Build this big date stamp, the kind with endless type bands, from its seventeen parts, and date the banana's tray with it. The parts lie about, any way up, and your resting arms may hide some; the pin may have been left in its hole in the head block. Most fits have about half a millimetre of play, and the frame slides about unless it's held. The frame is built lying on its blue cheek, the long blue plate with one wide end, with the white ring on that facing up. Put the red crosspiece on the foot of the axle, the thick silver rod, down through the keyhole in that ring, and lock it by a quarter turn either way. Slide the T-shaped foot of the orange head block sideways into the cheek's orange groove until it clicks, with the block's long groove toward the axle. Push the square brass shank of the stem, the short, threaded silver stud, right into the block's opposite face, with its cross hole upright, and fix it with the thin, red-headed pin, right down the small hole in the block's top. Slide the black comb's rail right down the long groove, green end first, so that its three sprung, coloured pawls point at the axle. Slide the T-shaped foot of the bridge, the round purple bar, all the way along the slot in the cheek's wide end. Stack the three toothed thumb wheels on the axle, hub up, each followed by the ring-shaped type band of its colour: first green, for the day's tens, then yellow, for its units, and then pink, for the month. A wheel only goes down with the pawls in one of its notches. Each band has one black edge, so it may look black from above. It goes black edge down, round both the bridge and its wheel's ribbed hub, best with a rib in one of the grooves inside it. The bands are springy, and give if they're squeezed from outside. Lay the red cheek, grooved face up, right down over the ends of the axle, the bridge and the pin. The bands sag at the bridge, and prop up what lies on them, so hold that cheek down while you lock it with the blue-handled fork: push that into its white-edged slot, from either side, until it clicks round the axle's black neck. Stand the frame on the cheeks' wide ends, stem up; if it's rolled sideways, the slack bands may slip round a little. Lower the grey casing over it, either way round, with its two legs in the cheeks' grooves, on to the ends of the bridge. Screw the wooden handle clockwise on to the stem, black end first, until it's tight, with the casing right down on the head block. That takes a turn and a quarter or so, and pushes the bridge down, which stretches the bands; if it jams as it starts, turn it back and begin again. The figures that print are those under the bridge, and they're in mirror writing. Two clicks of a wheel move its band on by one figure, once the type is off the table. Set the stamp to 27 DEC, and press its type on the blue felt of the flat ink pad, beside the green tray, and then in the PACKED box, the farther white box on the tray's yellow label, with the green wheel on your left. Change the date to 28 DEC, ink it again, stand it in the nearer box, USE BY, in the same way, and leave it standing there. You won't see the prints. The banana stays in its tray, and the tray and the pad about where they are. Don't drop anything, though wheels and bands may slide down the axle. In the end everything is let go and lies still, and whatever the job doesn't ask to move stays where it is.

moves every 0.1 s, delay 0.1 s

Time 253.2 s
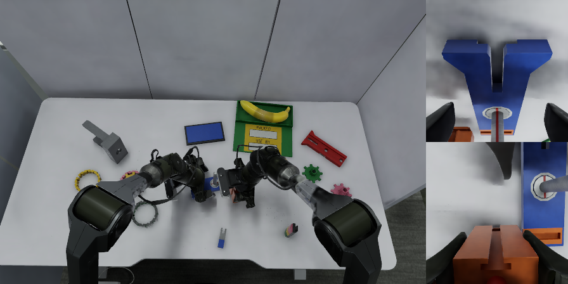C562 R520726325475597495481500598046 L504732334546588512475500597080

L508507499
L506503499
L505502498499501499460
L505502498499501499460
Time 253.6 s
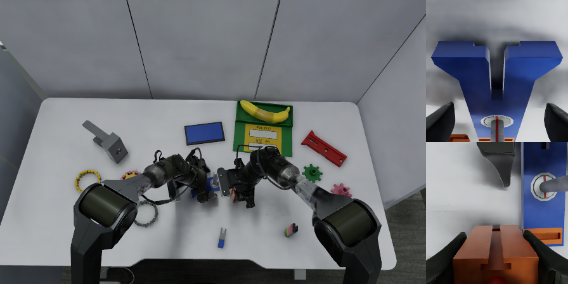C562 R520726325475597495481500598046 L505734335546588512475500597073

L505502498499501499460
L505502498499501499460
L504502498499501499460
L503502498500501500460
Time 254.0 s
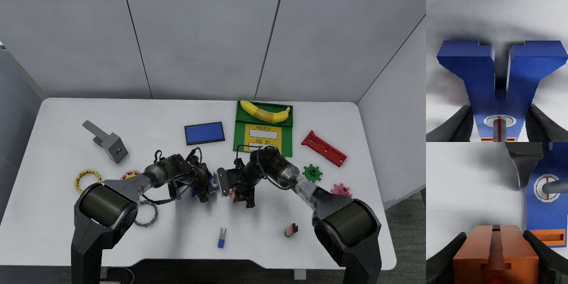C562 R520726325475597495481500598046 L506734335547588512475500597046

L502502498500500500460
L501502498
L501502497
L499504496499500501490
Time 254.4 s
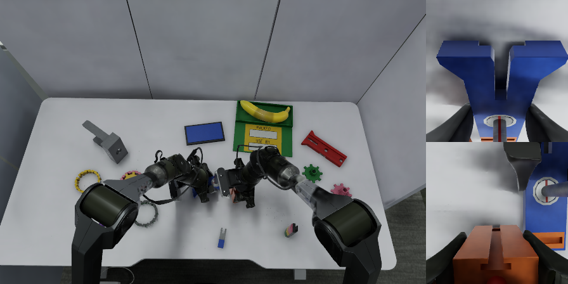C562 R520726325475597495481500598046 L506734335547587512475500597046

L498506496
L495511493497500502490
L494516491496500503490
L493516490495500503490
L493517489495501503490
L493517489495501503490
L493517490496501503490
L493517491496500503490
L493517491496500503490
L493517490496500503490
L493517490495500503490
L493517489495500503490
L493517490495500503490
L493517490496501503490
R500500499 L493517490496501503490
R501499498 L493517490496501503490
R502499496 L493517490496500503490
R503499494 L493517490496500503490
R503499496499500500490 L493517490495500503490
R503498499 L493517490495500503490
